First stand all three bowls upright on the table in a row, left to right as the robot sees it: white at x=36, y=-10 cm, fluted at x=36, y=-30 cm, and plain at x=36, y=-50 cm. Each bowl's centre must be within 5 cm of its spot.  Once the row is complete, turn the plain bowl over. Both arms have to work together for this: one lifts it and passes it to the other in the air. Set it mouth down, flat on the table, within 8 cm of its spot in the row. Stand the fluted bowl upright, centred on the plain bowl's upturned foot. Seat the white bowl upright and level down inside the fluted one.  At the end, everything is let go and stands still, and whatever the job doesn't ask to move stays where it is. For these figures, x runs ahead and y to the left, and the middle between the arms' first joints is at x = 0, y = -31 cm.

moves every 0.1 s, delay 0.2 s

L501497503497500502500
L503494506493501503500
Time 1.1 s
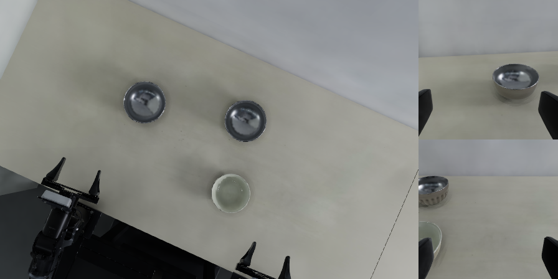C588 R547787171537530588592501461100 L411780236534520592592511463100

L506489511489501505489
L508486515486502507489
L511486522483503508487
L513489527481503508492
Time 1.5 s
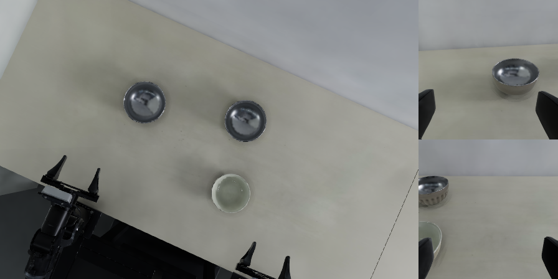C588 R547787171537530588592501461100 L412778238534529590592511462092

L514494533481504508488
L515498537482505506491
L512501530486504504495
L513505530487504502491
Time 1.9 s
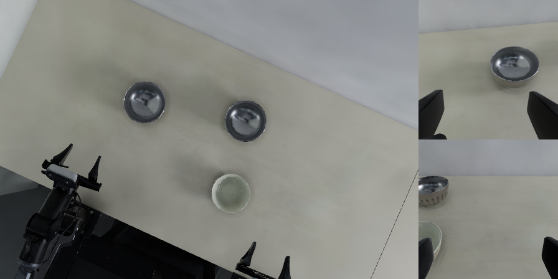C588 R547787171537530588592501461100 L417774249532553579589513456074

L513509533486504502491
L512509532487503502500
L512512532487503501492
L512516534486503500492
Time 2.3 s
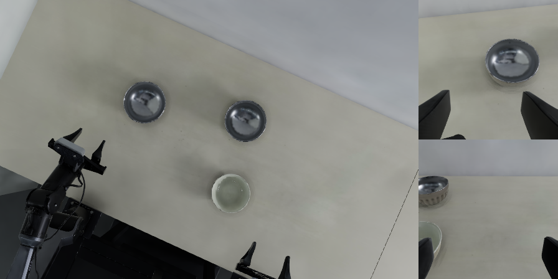C588 R547787171537530588592501461100 L420775258533564570586510450066

L512518533487504500500
L511521533488504500492
L511523532488504499492
L510524531489503499500
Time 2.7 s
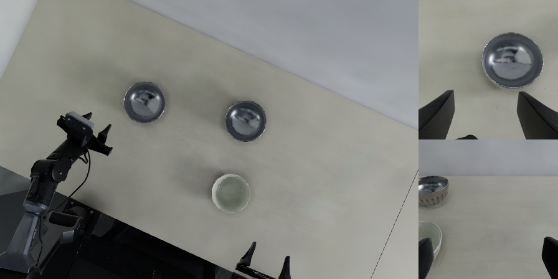C588 R547787171537530588592501461100 L425782271534576556583503445054

L510527529489503498493
L509529528489503498494
L509529527490503498500
L508528523491503498500
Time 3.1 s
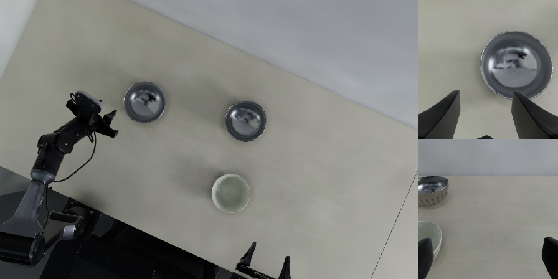C588 R547787171537530588592501461100 L428791281536582545581496442045

L508526518493502498500
L507522515495501498500
L506518512496501498500
L504512509497500498500
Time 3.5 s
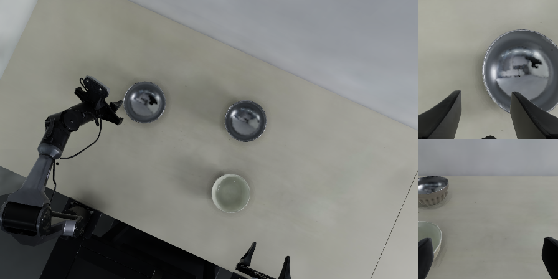C588 R547787171537530588592501461100 L431800288538585536579490440045

L504510507498500498494
L504509506498500499494
L504509506
L504508505
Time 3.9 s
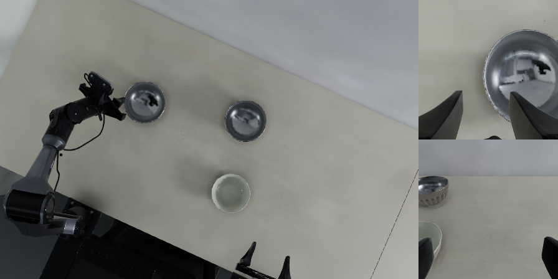C588 R547787171537530588592501461100 L432804290539586534579488439040

L504508505
L504508506499500498500
L504506506
L503504505
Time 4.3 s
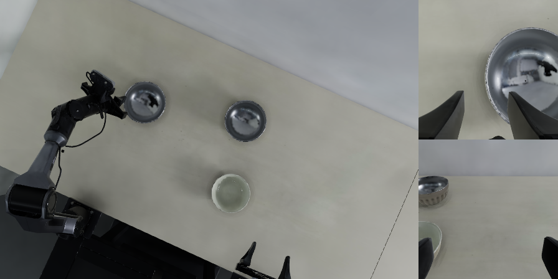C588 R547787171537530588592501461100 L432806291539586532579487439040

L503502503
L502501502
L502500502
L502500502
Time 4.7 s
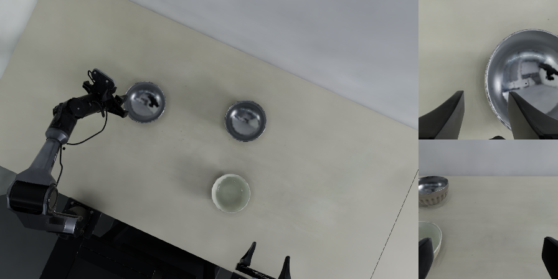C588 R547787171537530588592501461100 L433807292540586532578486439040

L502500502
hold
hold
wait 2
L502507500
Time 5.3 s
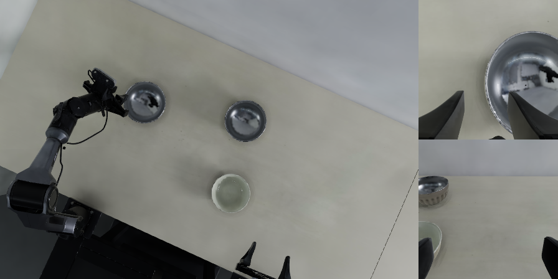C588 R547787171537530588592501461100 L433807292540586532578486440040

L505513501
L507521503
L510526504
L511526504
L510523504
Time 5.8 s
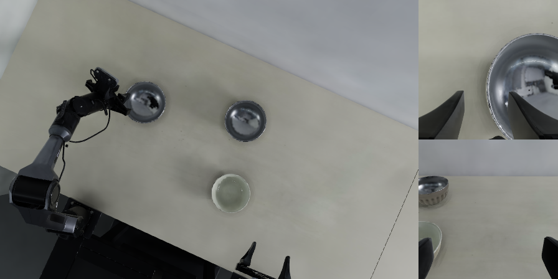C588 R547787171537530588592501461100 L435812294541585533579486440040

L508515504
L506509504
L503504503501500501460
L502501501501500501460
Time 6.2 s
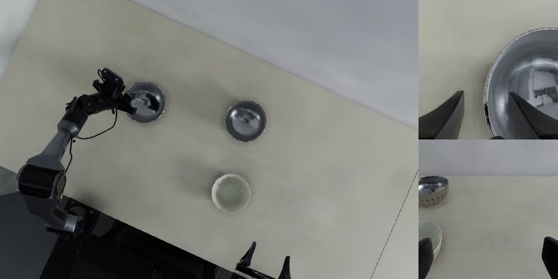C588 R547787171537530588592501461100 L438819295540586532579485440040

L501500500501500500476
L501500499500501500495
L501500499500500500495
L501500499500500500495
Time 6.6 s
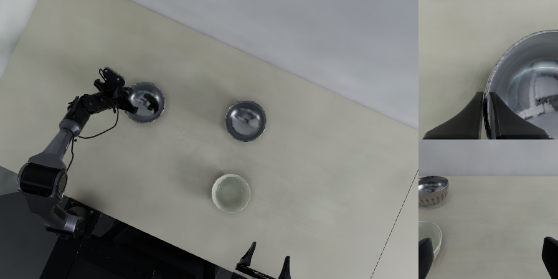C588 R547787171537530588592501461100 L438819296540586533579486440005

L501490499
L501480499
L501471499
L502463500
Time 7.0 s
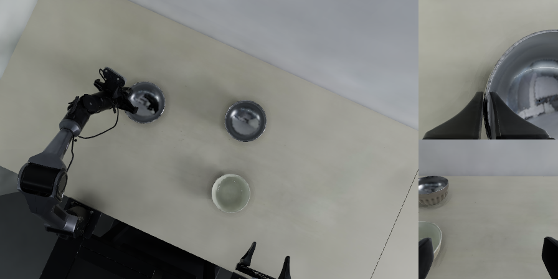C588 R547787171537530588592501461100 L438819296539586533579487440005

L502471500
L501482499
L501490499
L501492499
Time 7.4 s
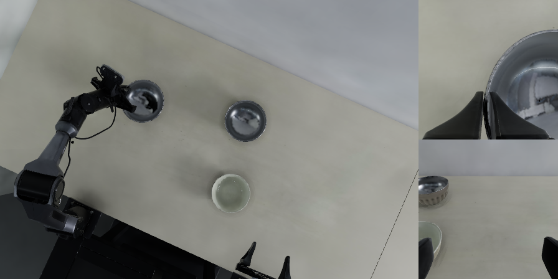C588 R547787171537530588592501461100 L438811296539586532579486440005

L501492500
L501492500
L501493500
L501495500
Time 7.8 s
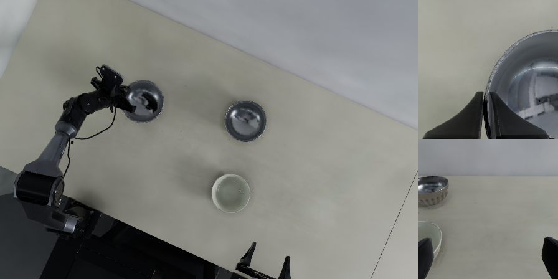C588 R547787171537530588592501461100 L438811296539586532579486440005

L500498500
hold
hold
hold
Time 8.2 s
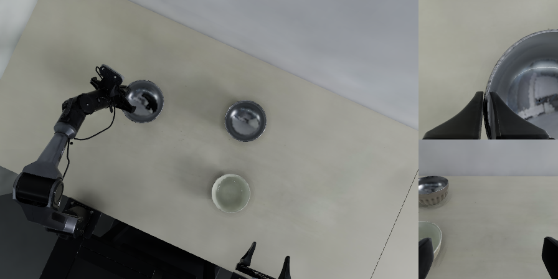C588 R547787171537530588592501461100 L438810295540586532579486440005

R501493502498501503500 L507492496
R502487504497502506500 L514484492
R504479507495504510491 L524479486
R506474509495505512491 L530478483
R506476509496505511500 L528482483
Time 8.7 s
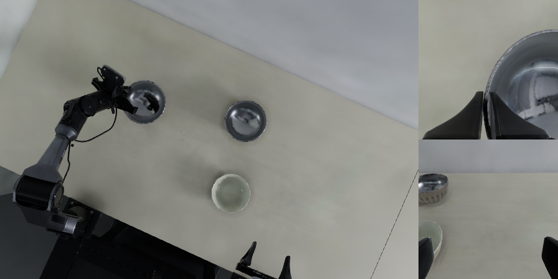C588 R547785172536535586592504460096 L442805293540586533579487439005

R507478511495505511494 L529486483
R508479513494505512494 L531489482
R508478515494506513500 L535490480
R506484511496505510500 L525493487
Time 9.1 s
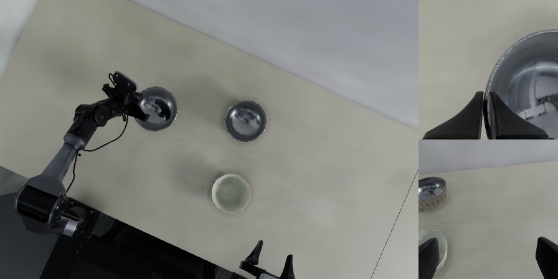C588 R549778175536545582588512455086 L452800287540586532578487439005

R507486513496506509494 L525494488
R509486517495506510494 L529494487501499499495
R512483521494507510500 L535493484
R509486516496505506500 L527494489502499498495
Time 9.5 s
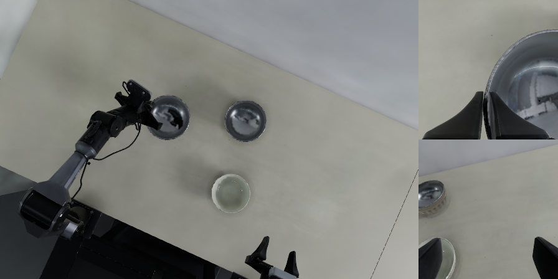C588 R552773179535554577583521448081 L462799280539587530578486439005

R510489517496505506493 L527494489502498498495
R511490520494506507493 L531494488502498498495
R513489524493507509500 L537494485503498498495
R511491518495506507500 L529496490503499498495
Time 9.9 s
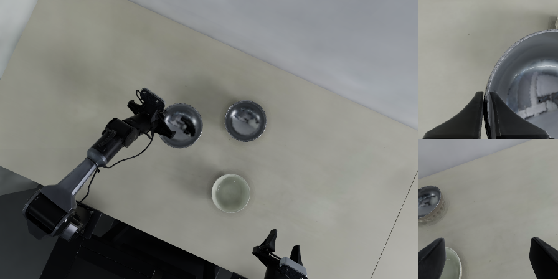C588 R555769185534561572577525442074 L471797274539587530578486440005

R511494519495506506494 L529499489
R513495522494507507494 L532501488
R516495527494509508500 L538501484
R512496520496507505500 L529502488
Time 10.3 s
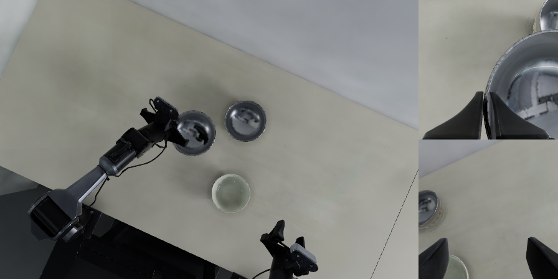C588 R559767192533568565570528434068 L481796268540586532579486440005

R512499521495507505493 L528503487
R513501524494508506494 L530504485
R516501529494509507500 L536504482499499500495
R512501521495507505500 L528504486
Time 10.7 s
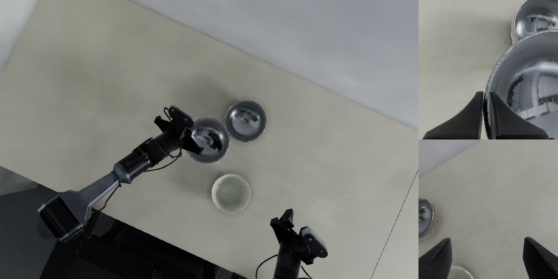C588 R563767200533575557561529427062 L491795262540586533579486440005

R512504521495507504493 L528505486
R514507524494508505493 L531505485
R516509529493510506500 L536506483
R512507521495507504500 L528505486
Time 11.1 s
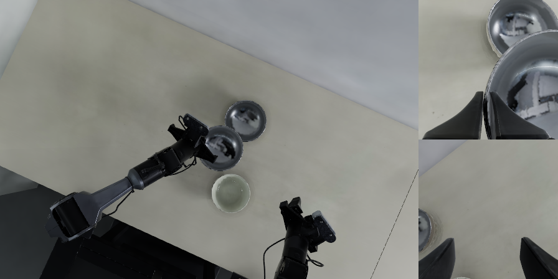C588 R567769207532580550552529420056 L501796256540586532579486441005

R512510520495508503494 L528506486
R514513523494509503494 L531507484
R516516528493511504500 L536508482
R512512520495508503500 L527507485
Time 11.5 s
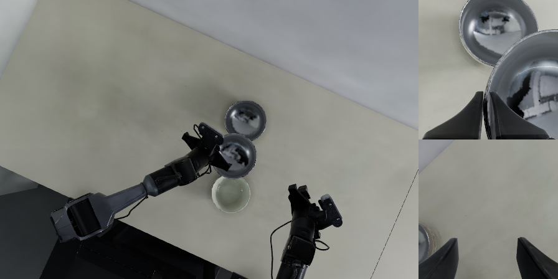C588 R572772215532585542542527413051 L511796250539586532579486441005

R512515519495508503494 L527509485
R513518521495509503494 L530510485
R515522525494511503500 L535512484501500499495
R512517517495508502500 L526510487
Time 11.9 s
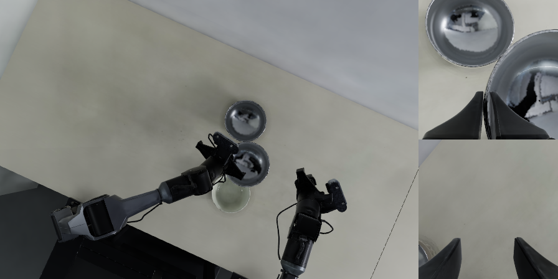C588 R576778222531589533532524408045 L521798244539586532579486441005

R511518515495507501500 L526513486
R511520515495507501500 L529516486
R513523517495507501500 L532519485
R512524515496506501495 L530523483
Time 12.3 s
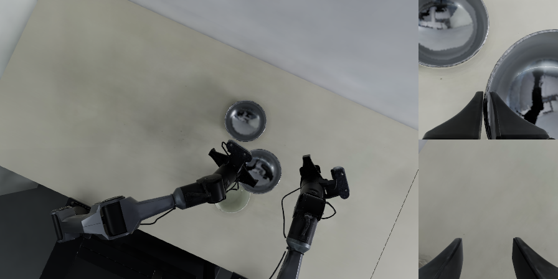C588 R579784228531591526523520405045 L529801239540586532579485440005

R510521511497504500495 L526523485
R509517508498503500500 L521522489
R507509506 L513514495
R505503505 L509513498
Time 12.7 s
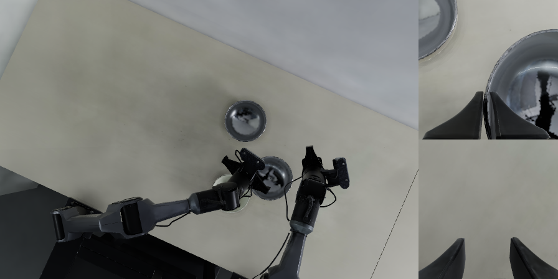C588 R582794232530593520516515403040 L539809232540586532579486440005

R505499503 L508513500
R505497503 L508513499
R505498503 L507511499
R505498503 L506510499
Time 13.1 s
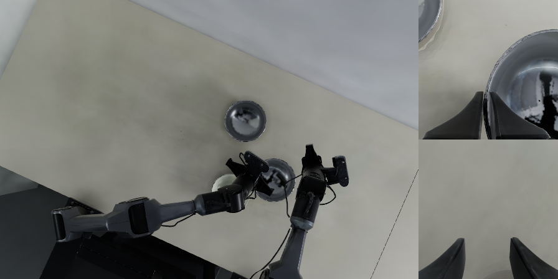C588 R582795232530594519516515402040 L541813232539586532579486441005

R504499502 L505509500
R503499501 L505509500
R502499501 L505509501
L506509500
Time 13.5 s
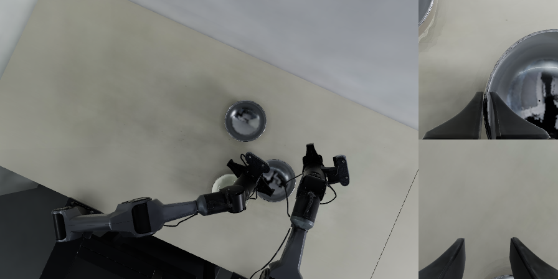C588 R583794233531593519516515402040 L542816231538587532580487441005

L506507500501501498525
L506505501501501498525
L505504501501502498517
L503506501
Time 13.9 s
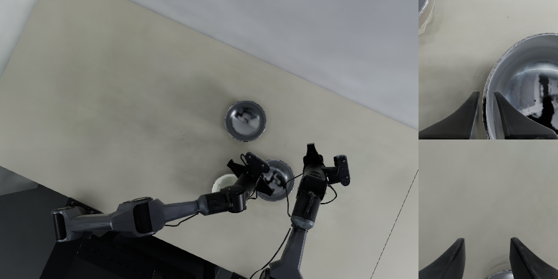C588 R583794233531593519516515402040 L542817231539586532580486441027

L502507501
L500508501
L499508501
L499507501
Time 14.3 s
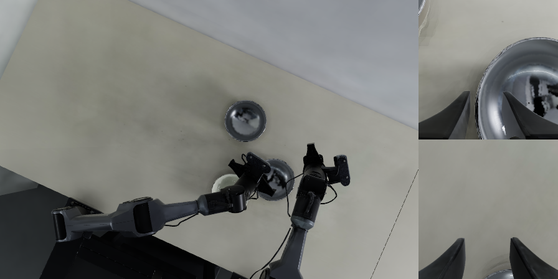C588 R583794233531593520516515402040 L544817231541585532579484441029

L499504501
L499503501
L500502501
hold
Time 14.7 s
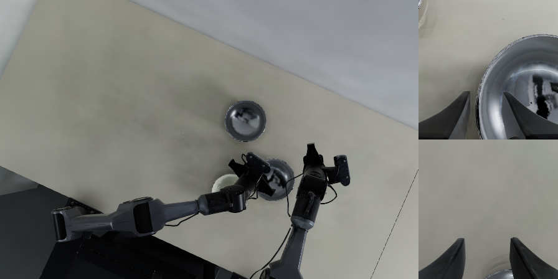C588 R583794233531593520516515402040 L543818231541586532579485440029

hold
hold
L501498500
L500498500
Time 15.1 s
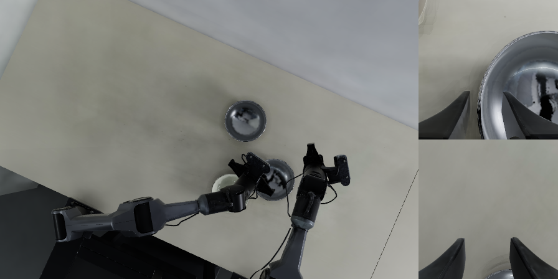C588 R583794233531593520516515402040 L543819231540586532579486440029

L500498500
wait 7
L497492497
L494486494
L486478491497499501500
L481474487495499501500
R490501503500498500500 L473476483490499503500
R480502506500495500500 L466480481487498504500
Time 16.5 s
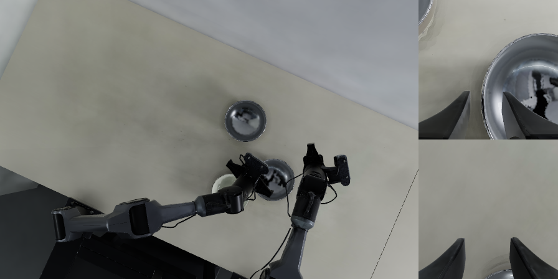C588 R583794233531593520516515402040 L540812230540586532579485440029

R481502505500496500500 L472489484489499504500
R471503508500493500500 L468495487487498505505
R463504509500491500500 L463499489485498506505
R463503509500491500500 L463500490485498505500
